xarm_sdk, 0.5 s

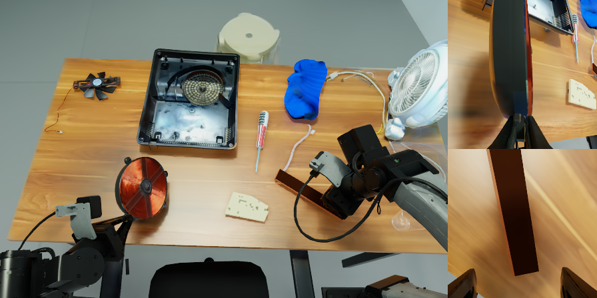R 237 -320 107, 15 4 -99, 75 -66 9, 64. L 160 159 141, 73 -41 -54, -8 -84 53, 9. Camera -1 -29 818, 45 -3 -89, 1 -100 4
right.set_servo_cartesian([237.1, -320.3, 107.4, 174.9, -7.6, 49.2])
right.set_gripper_position(553)
left.set_servo_cartesian([159.7, 158.7, 141.0, 135.7, -40.5, 27.0])
left.set_gripper_position(79)

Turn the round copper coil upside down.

right.set_servo_cartesian([237.2, -320.2, 107.3, 174.9, -7.6, 49.2])
right.set_gripper_position(558)
left.set_servo_cartesian([169.9, 192.3, 144.2, 170.8, -55.9, -6.2])
left.set_gripper_position(0)
